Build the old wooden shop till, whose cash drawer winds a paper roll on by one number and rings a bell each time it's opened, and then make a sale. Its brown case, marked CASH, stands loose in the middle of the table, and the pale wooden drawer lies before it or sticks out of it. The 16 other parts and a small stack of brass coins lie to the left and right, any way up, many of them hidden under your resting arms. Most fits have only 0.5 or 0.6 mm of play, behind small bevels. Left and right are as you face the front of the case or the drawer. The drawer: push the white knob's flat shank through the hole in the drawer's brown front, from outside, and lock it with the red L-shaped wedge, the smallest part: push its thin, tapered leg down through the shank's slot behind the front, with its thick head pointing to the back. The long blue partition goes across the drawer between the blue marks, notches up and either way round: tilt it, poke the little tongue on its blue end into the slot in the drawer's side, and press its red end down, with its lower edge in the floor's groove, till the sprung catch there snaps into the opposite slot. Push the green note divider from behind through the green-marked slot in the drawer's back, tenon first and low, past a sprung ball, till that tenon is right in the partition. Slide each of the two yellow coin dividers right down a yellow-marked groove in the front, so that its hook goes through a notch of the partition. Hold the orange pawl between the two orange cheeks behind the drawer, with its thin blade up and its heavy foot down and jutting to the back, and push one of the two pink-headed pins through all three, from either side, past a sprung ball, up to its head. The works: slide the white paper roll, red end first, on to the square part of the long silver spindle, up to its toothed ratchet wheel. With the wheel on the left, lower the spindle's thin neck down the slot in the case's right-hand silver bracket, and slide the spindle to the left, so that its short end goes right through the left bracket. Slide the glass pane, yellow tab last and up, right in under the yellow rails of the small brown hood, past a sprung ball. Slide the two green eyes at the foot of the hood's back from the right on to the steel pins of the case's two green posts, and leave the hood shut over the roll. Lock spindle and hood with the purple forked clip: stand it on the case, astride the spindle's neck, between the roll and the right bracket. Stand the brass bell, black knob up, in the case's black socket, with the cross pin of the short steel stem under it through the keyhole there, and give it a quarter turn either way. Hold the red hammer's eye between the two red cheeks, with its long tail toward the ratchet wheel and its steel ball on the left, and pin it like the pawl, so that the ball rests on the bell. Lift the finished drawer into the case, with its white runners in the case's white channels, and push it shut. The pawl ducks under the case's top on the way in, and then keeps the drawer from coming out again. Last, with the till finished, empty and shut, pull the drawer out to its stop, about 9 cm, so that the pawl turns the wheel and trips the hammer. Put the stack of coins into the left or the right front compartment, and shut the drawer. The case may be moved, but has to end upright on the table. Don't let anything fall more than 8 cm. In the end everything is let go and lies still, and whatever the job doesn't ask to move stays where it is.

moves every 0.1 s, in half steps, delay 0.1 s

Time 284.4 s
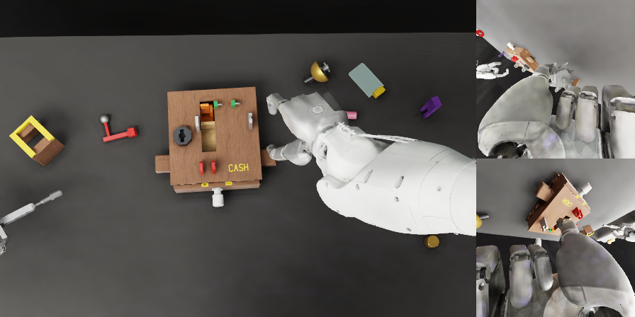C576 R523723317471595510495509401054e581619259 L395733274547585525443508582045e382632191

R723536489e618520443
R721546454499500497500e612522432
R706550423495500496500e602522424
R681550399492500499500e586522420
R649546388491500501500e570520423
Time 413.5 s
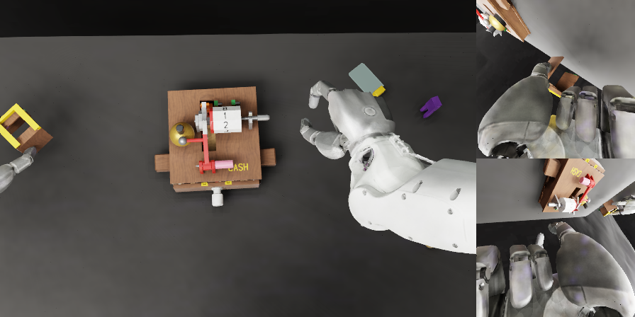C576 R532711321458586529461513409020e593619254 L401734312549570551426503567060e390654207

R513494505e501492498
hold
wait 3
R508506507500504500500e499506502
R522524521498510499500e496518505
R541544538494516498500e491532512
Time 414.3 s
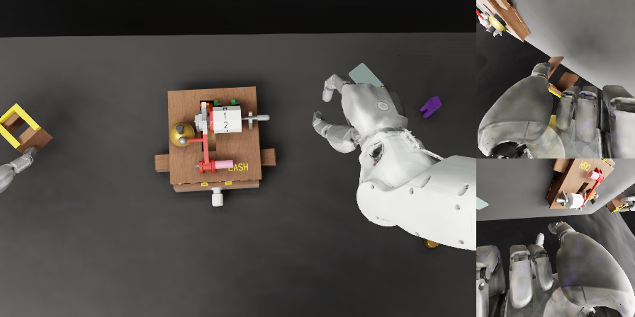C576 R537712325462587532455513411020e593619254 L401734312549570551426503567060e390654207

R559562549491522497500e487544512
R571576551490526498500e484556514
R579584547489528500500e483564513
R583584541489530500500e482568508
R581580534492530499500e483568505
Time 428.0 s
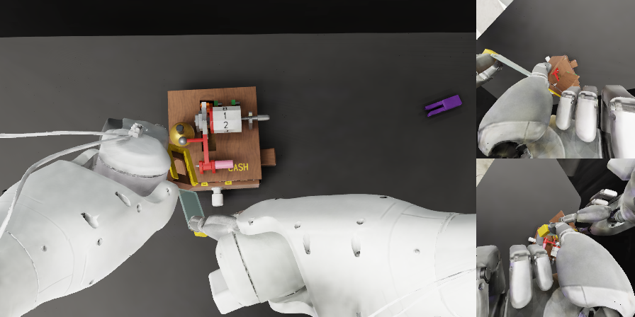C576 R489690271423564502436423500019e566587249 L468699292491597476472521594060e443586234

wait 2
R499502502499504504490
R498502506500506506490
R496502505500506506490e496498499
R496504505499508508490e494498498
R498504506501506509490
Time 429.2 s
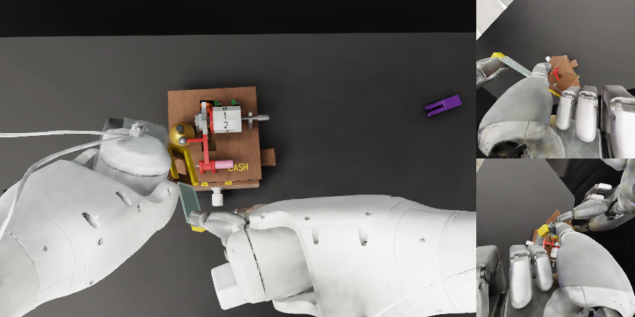C576 R488691273418557507443418504019e567589250 L468698292491597476472521594060e443586234

hold
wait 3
R500502500502498494490
R500504500503496491490
R499504502503496491490
R497502503503496491490
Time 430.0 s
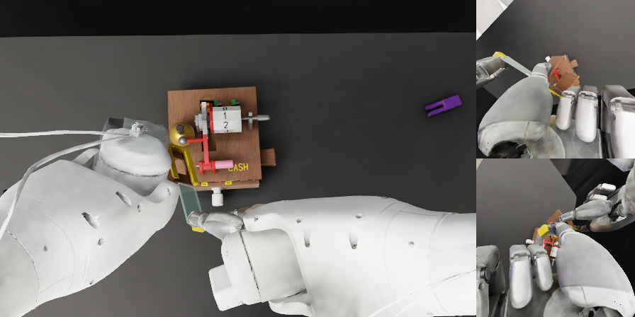C576 R488692273420560507440420502019e565588249 L468698292491597476472521594060e443586234

R498502506
R498502506
R498502506
R498502506
hold
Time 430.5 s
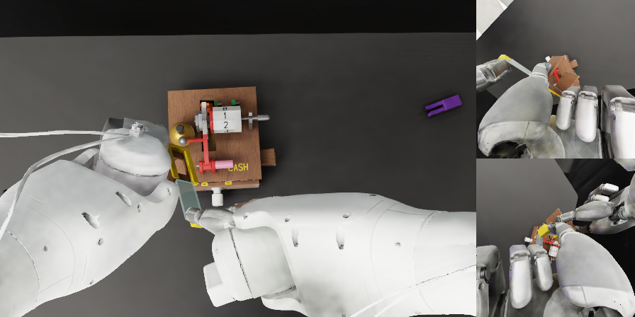C576 R488692275422563507437422500019e562587249 L468698292491597476472521594060e443586234

R499502502
R498502506
R498502506
R498502506
R498502506
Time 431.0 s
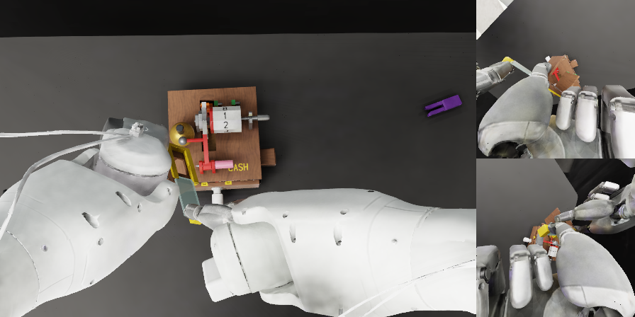C576 R487692276422563507437422500019e562588249 L468698292491597476472521594060e443586234

R499502504
R499502504
R498502506
R500502506
R500502506
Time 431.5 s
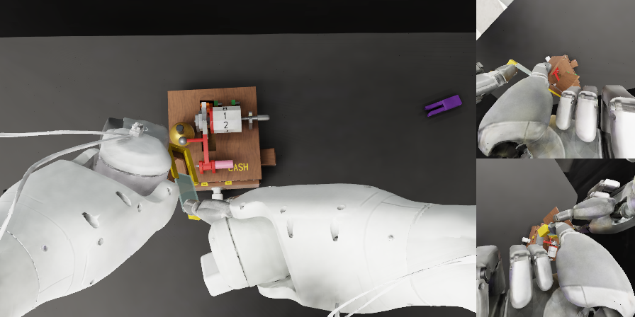C576 R487693277422562507437422500019e561588250 L468698292491597476472521594060e443586234

R498502506
R499502504
R499502504
R498502506
R498502506
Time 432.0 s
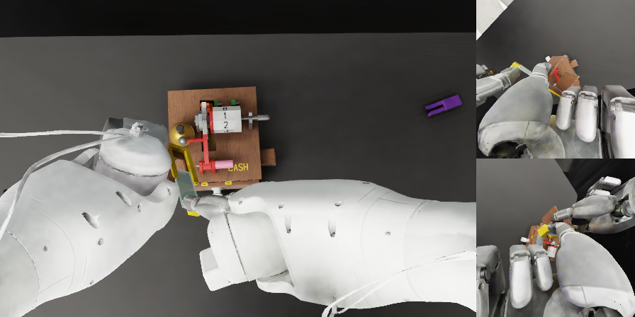C576 R486693279422563507437422500019e560589250 L469698292491597476472521594060e443586234

R498502506
R498502506
R499502504
R499502504
R498502506
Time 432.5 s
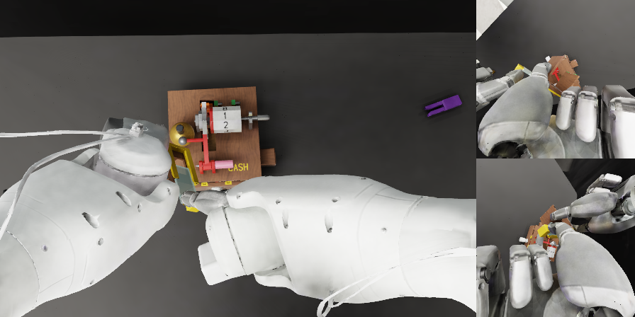C576 R486693280422563507437422500019e560589250 L469698292491597476472521594060e443586234

R500502506
R500502506
R498502506
R499502504e506508506
R499502504e508508507
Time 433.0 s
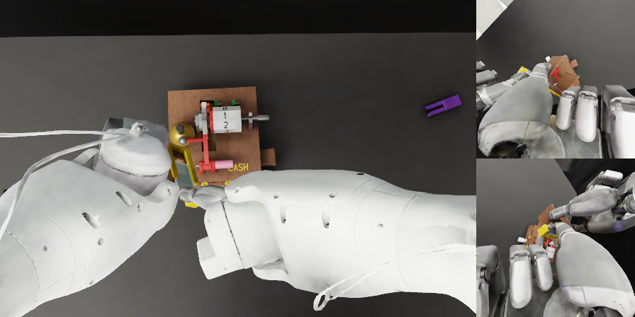C576 R485694282422562507437422500019e559590251 L469698292491597476472521594060e443586234

R500502506
R500502506
R498502506
R497502508
R498502506
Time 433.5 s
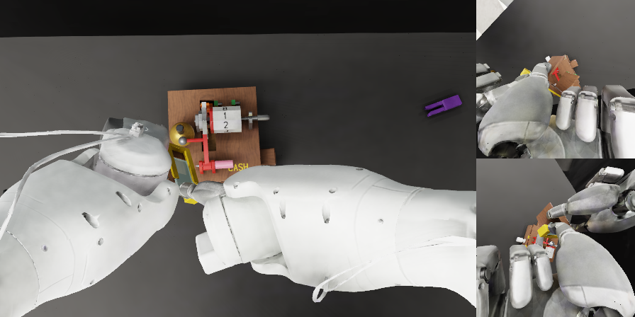C576 R485694284422562507437422500019e560591252 L469698292491597476472521594060e443586234

R499502504
R498502506
R498502506
R500502506
R500502506
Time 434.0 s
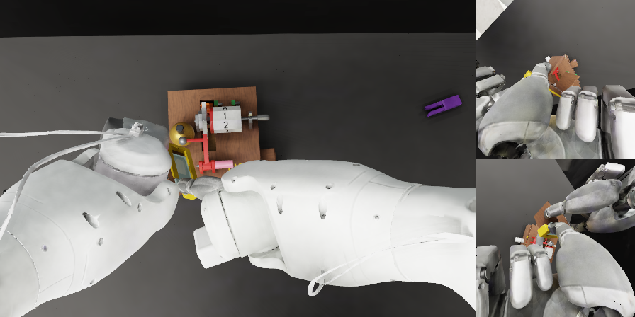C576 R484695285422562507437422500019e559592252 L469698292491597476472521594060e443586234

R499502504e507508505
R499502504e509510505
R500502506
R500502506
R498502506
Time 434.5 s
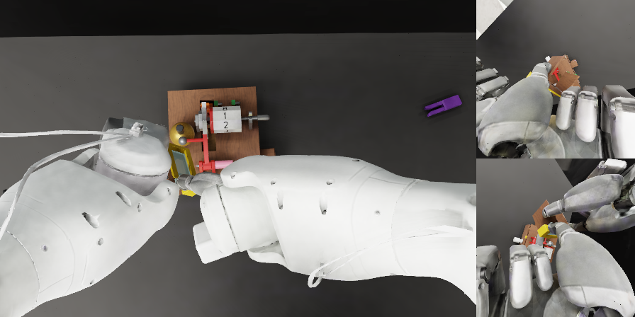C576 R484695287422562507437422500019e560593253 L468698292491597476472521594060e443586234

R497502508
R500502506
R500500500
hold
hold
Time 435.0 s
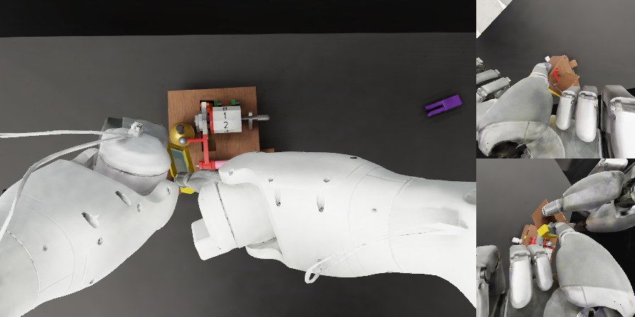C576 R483695287422562507437422500019e559594253 L468698292490597476472521594060e443586234

hold
hold
R499500502500500500515
R499500502500500500515
R499500502500500500511
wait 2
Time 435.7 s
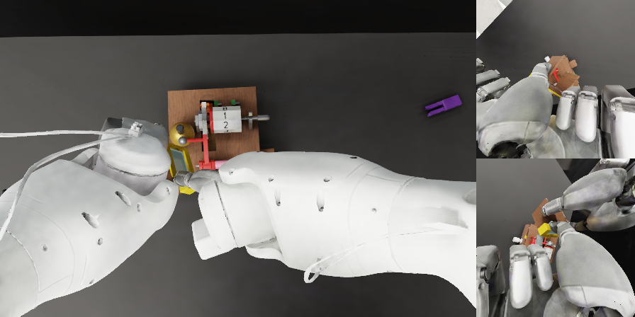C576 R484695287422563507437422501027e559593253 L468698292490597476472521594060e443586234

hold
hold
R513490498
R527478497
R532474499
R532474499
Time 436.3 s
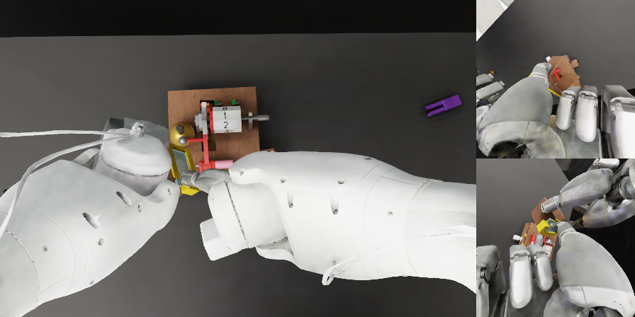C576 R487692287422562507437422500028e562591252 L469698292491597476472521594060e443586234

R519486500
R506496502
hold
hold
R503498503502498501500e504500499
R508488513509494503500e516498497
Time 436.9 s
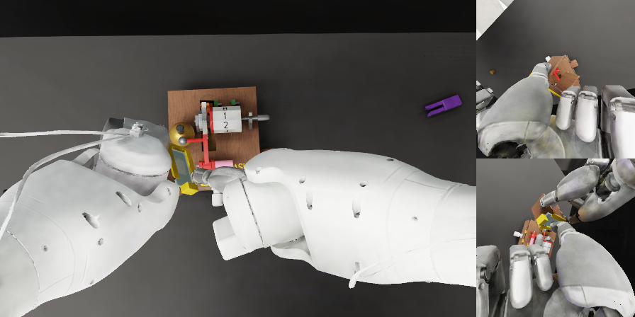C576 R490690287422562507438422500028e566589250 L469698292491597476472521594060e443586234

R512476526517488506500e530498494
R518466534523482506500e541498491
R521458535529478508500e551498489
R522454533531476509500e557500484
R524454528531476509500e557502482
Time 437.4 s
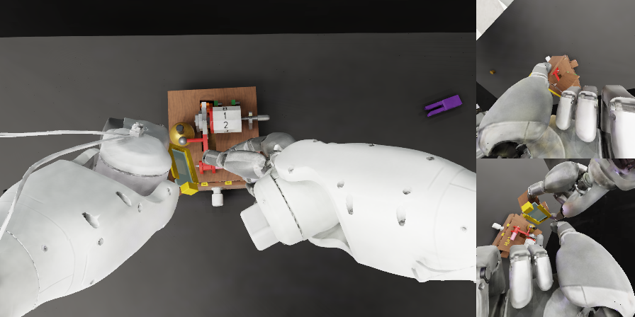C576 R494681295417556506445421473028e575589247 L469698292491597476472521594060e443586234

R524454521531476509500e555504482
R522458514528476506500e552506480
R518468509524480504500e542506483
R514476503518486504500e532506488
R508486501509492503500e520504492
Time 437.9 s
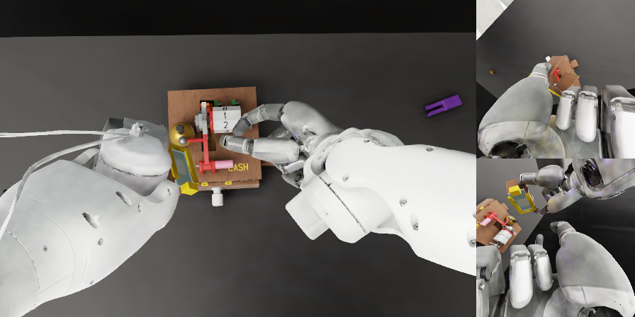C576 R500670299413550501459430441028e588590243 L469698292491597476472521594060e443586234

R504494501e508502496
hold
hold
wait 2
R500502506502498501500e499504502
R499504521511494504500e502514511
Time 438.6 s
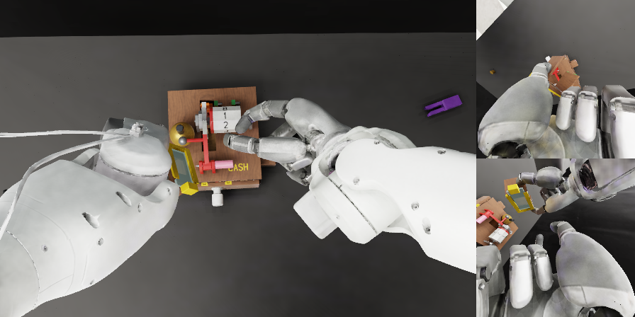C576 R500670299413549500461431440028e591591243 L469698292491597476472521594060e443586234

R501510539521490507500e506530519
R506520549526486509500e508546526
R510530550531480509500e511556529
R517542542533478508500e511564527
R523552530531476507500e513568524
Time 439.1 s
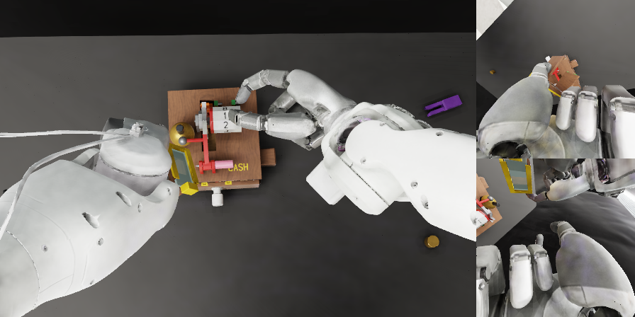C576 R502675312409542498478449417028e593603248 L469698292491597476472521594060e443586234

R527562514528474506500e514568520
R530566500524476504500e512562513
R531564490518478502500e510554508
R526552486513482500500e509540505
R517532489506490500500e506524502
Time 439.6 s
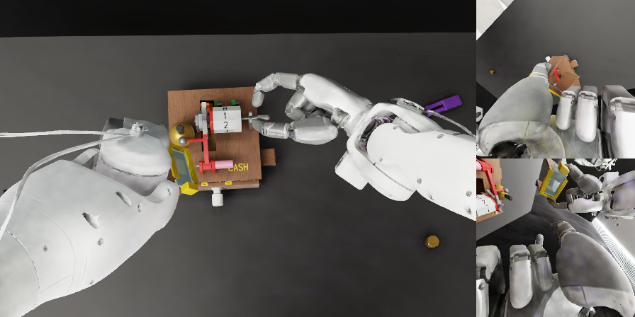C576 R509690312410541487498466406028e596617252 L469698292491597476472521594060e443586234

R506512496e502508501
hold
hold
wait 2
L510502508499502496490e498506506
L535500532496508482490e486522514
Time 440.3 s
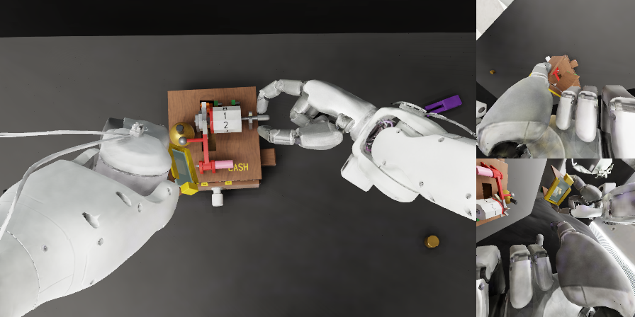C576 R510692312410541485501468405028e596619252 L469698293491597476472521594060e442587235

L555496554495516466490e470540523
L554492562493518459490e463550527
L540488561493516459490e461554524
L522488551495512466490e465548519
L507494528497506480490e479532512
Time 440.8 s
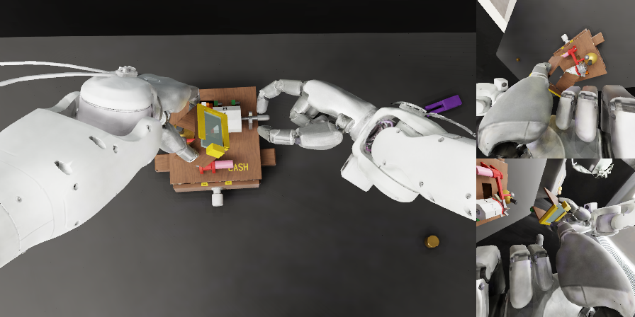C576 R510692312410541485501468405028e596619252 L481696309520593471496531595060e435597240

L501500509499502491490e492512504
hold
hold
hold
hold
R500500500500500500540
